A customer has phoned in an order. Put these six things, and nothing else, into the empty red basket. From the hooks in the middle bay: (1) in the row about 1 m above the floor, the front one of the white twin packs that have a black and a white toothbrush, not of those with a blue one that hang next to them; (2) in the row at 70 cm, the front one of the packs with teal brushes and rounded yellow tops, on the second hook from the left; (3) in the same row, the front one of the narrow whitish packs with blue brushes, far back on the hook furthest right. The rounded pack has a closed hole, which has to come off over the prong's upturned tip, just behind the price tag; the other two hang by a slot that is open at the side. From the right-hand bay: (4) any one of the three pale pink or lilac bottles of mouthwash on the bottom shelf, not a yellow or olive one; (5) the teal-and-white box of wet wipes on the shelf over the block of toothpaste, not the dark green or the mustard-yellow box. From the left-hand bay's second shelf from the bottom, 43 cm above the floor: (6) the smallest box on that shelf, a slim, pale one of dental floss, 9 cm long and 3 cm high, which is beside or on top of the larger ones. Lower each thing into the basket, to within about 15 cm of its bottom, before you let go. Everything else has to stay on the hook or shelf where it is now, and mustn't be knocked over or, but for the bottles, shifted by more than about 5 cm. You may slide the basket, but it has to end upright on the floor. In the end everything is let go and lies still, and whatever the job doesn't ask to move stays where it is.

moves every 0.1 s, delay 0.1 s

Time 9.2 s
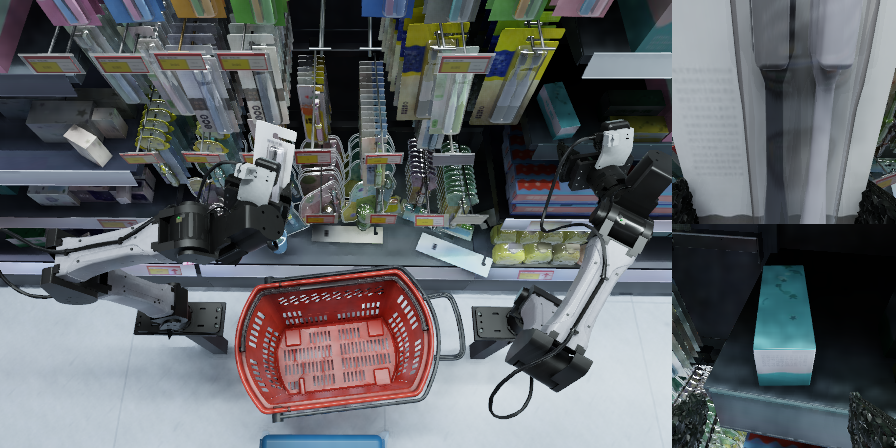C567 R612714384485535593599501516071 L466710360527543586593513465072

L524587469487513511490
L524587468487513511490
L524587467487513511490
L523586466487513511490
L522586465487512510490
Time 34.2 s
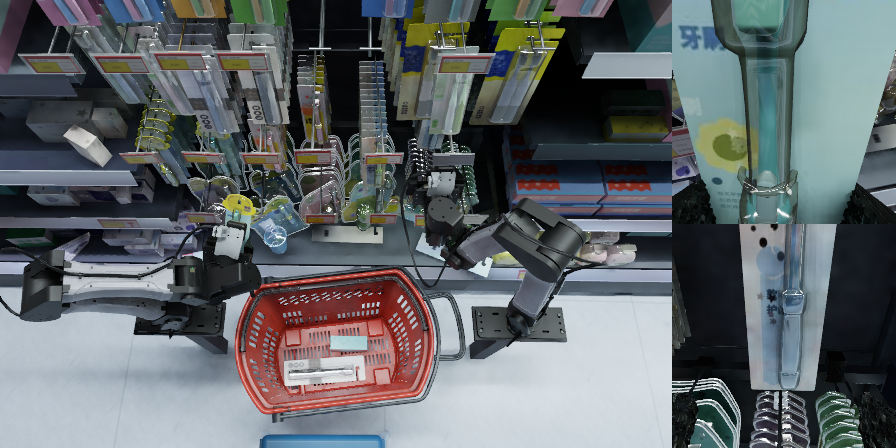C567 R551762402500505600600498500082 L437774358510554584596517478057

L563534458485518504490
L565536453483519503490
L563542448483518503490
L561546445482518503490
L556553445482518504490
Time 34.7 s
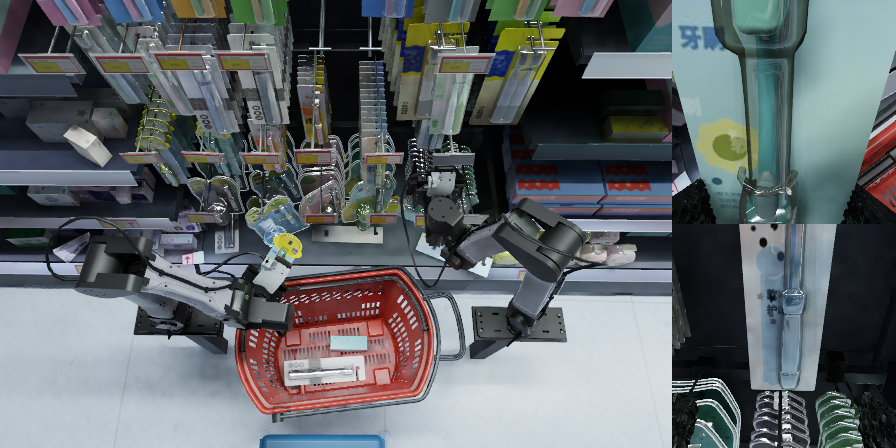C567 R551762402500505600600498500082 L455793340514571569581531451057

L552557445481518505490
L546564447481519506490
L543568448480521507490
L539572451479522507490
L537575453479523507490
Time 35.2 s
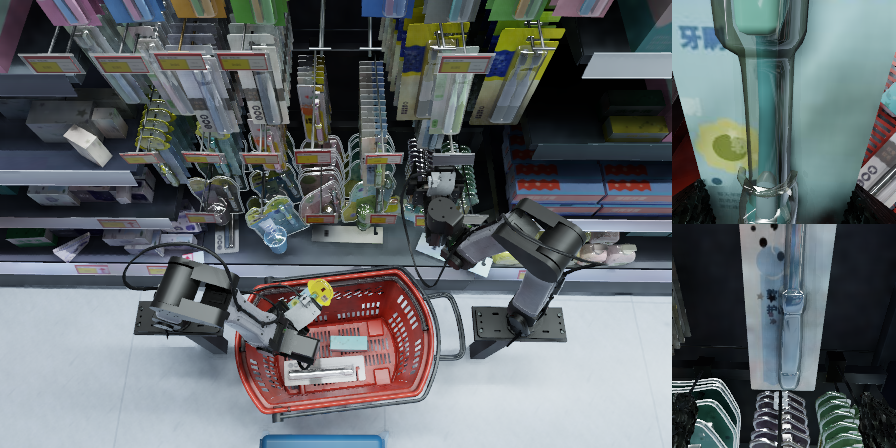C567 R551762402500505600600498500082 L465819321510586549563533429057

R501500511 L534578455478523507490
R501500522 L532580456477524507490
R500501533 L528579459477524506490
R496508536498497498500 L525577462477523506490
R493516533496496496500 L521570466478521505490
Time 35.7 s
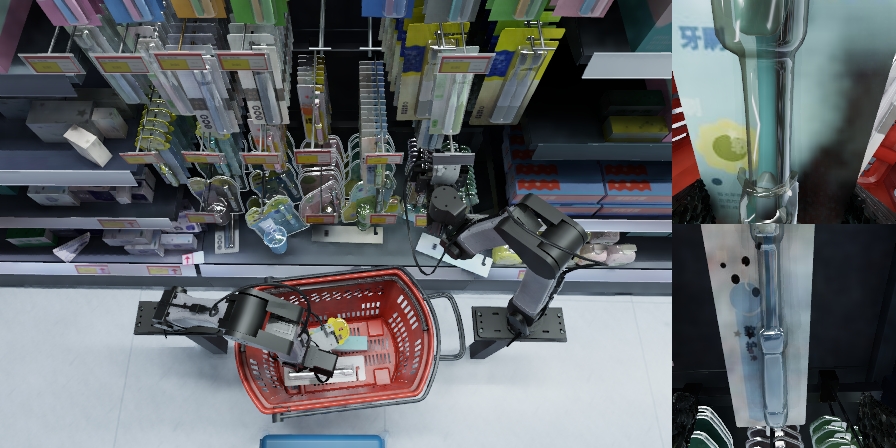C567 R554758409505502600600502495082 L470851307501597526539523411057

R491519530495495495500 L518564470480520504490
R490518525496495495500 L514552476482517503490
R491518522496495495500 L510545479484515502490
R492519516496495495500 L508534483487513501490
R492518513496495496500 L506527486489511501490
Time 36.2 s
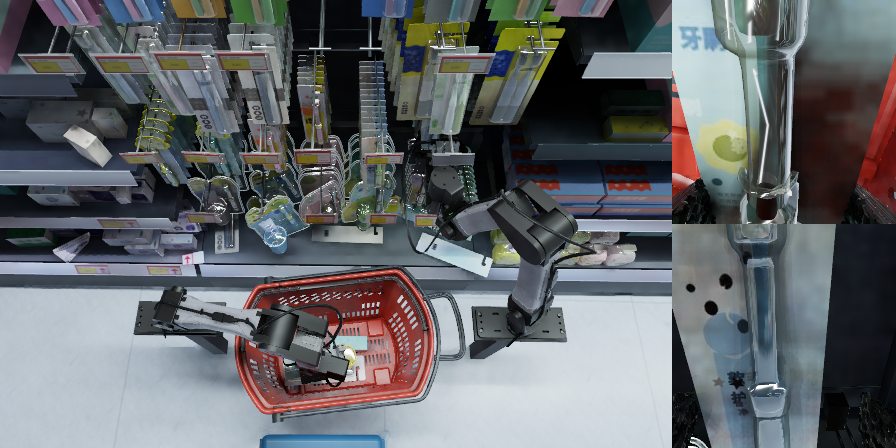C567 R554758420505502600600502495082 L473874299494600507520508402057

R492518508496495496500 L505517490492508500490
R492518505496496496500 L505510494494506499490
R493518502496496496500 L502506497496504499490
R494518502496497496500 L501505498497503499490
R494518502496497496500 L502505498497503499490
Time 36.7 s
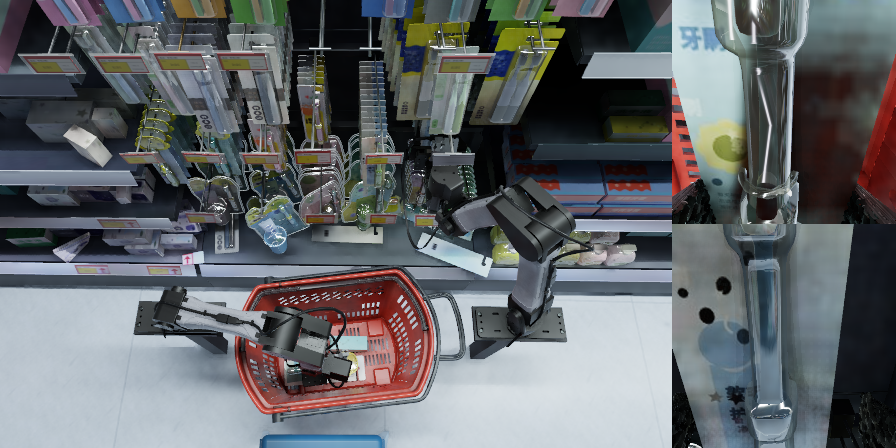C567 R553758422504502600600502496082 L474879296493600502515503401057

R495517502496497496500 L501505498497503499490
R495515501496497497500 L502505498498502499490
R497508500498498498500 L503503498
R499503500 L504501498
L504500499
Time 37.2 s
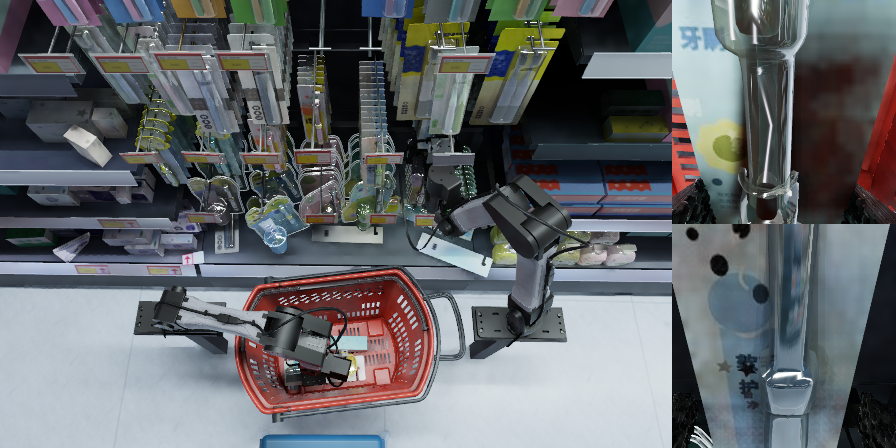C567 R552762423501506600600499499082 L474880296493600500513501401057

L502500499
hold
hold
hold
hold
R501499500500501500492 L500500500500500500518
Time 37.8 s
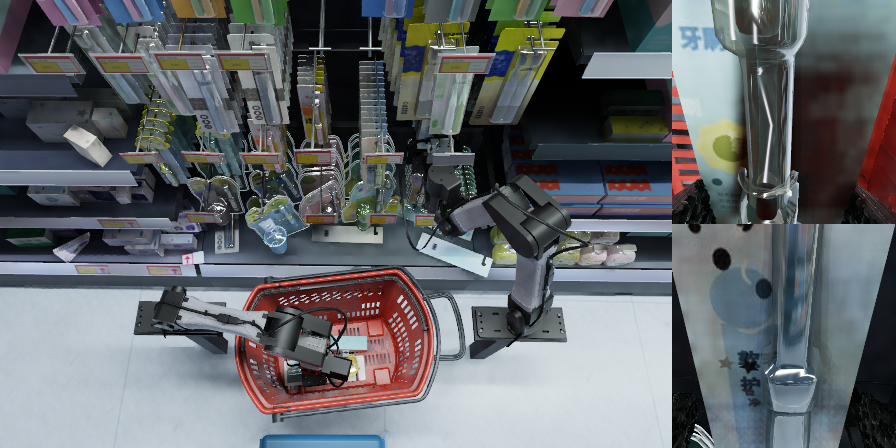C567 R552763423500506600600498500082 L474880296494600500512501401057

R501499500500501500492 L500500500500500500518
R500499500500500500484 L500500500500500500513
R500500500500500500484
R500500500500500500484
R500499500500500500484
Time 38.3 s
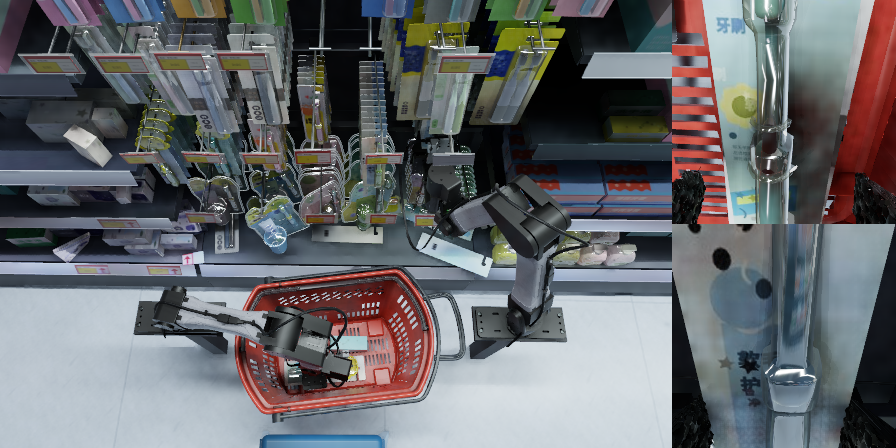C567 R552763423500506600600498500061 L474880296494600500512501401073

R500499500500500501484
R500500500500500500484
R500500500500500500492
R500500500500500500492
R500500500500500501492
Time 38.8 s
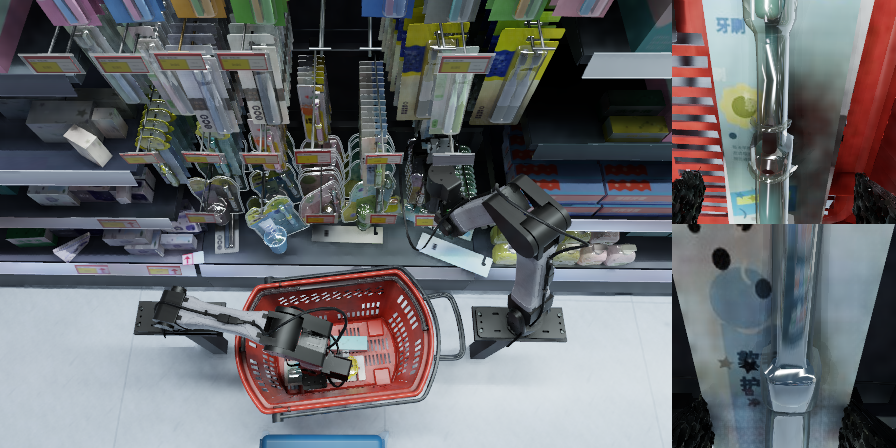C567 R552763423500506600600498500060 L474880296494600500512501401073

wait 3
R500497494 L498489503500498500500
R500495487 L496478505500496500500
R500492483 L492457510501492500500
R503490480 L498436512501488498500
R500490482 L504417515501483496500
R497490487 L504408517501481496500
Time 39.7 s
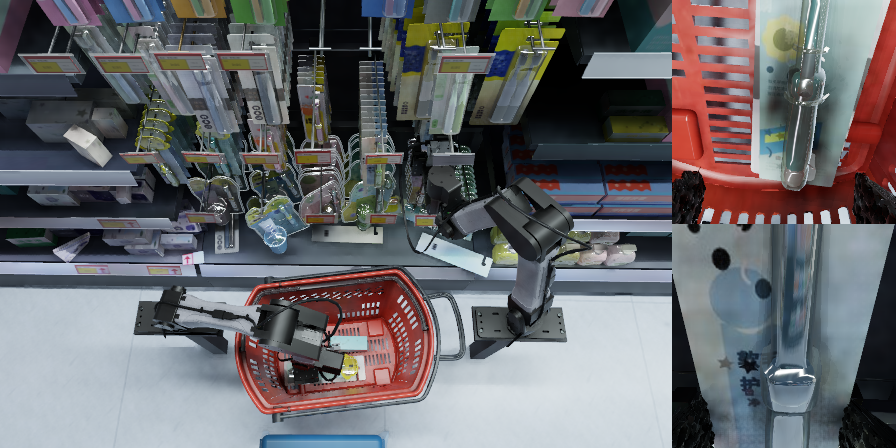C567 R551762420499507600600498501060 L469869299492600500518502402073

R488492490 L491406521501479499500
R478493490 L478409524502479502500
R469495486500499500490 L468414528502478503500
R461498481498497499490 L461416530502479503500
R472511459492495498490 L456422535503479502500
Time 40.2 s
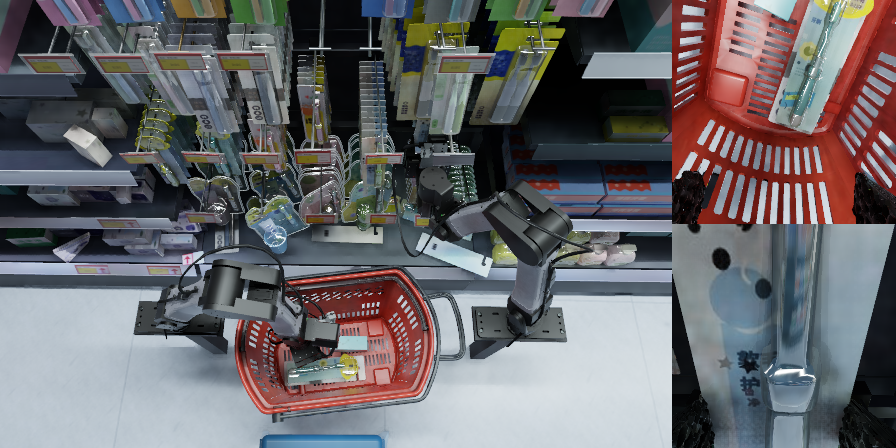C567 R545760417500506600600500500060 L470833307502600498541498409073

R490519442486496498490 L452426538503480501500
R505520432483497498490 L446435543504480500500
R512512432483499499490 L440441547505481500500
R515507440485501499490 L433450550507481499495
R518511445485502497490 L429457550508483499495
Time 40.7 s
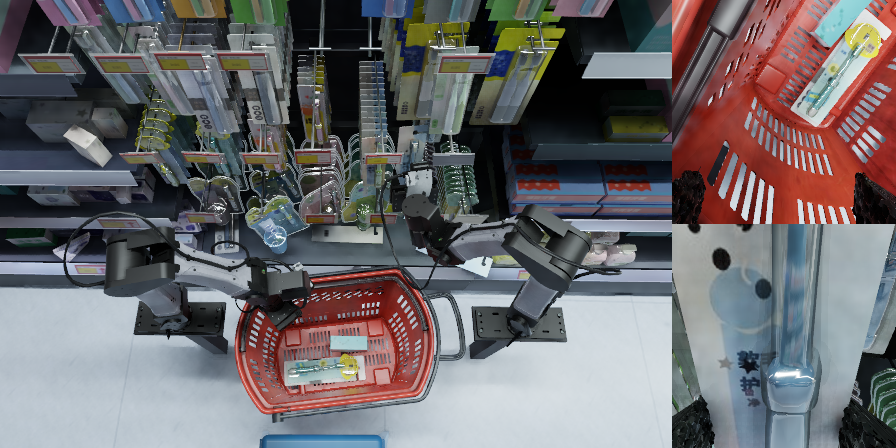C567 R535764396487522597599500513060 L459804325514599501565492424073

R521516446485501494490 L427467546510485499493
R522516446485501493490 L428475541510487500495
R521517444486498492490 L432483534511489501494
R520517443486496490490 L437488529511491501500
R506533442487490485490 L444492522511492501495
